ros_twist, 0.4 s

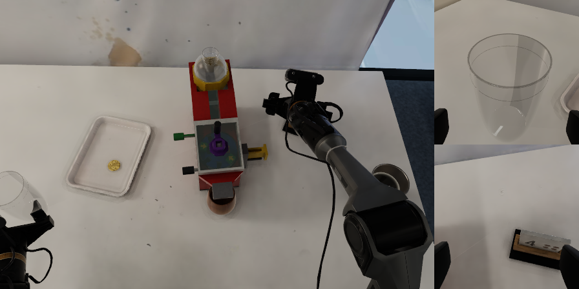R 521 -215 162, 70 -9 -71, -18 -98 -5, 89. L 214 424 141, 78 43 -46, 49 -87 0, 99. Camera -5 -18 854, 50 0 -86, 2 -100 1

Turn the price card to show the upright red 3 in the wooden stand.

right_twist: {linear: {x: -0.016, y: -0.062, z: -0.056}, angular: {x: -0.08, y: 0.01, z: -0.36}}
right_gripper: {position: 0.090}
left_twist: {linear: {x: 0.000, y: 0.000, z: 0.000}, angular: {x: 0.00, y: 0.00, z: 0.00}}
left_gripper: {position: 0.099}
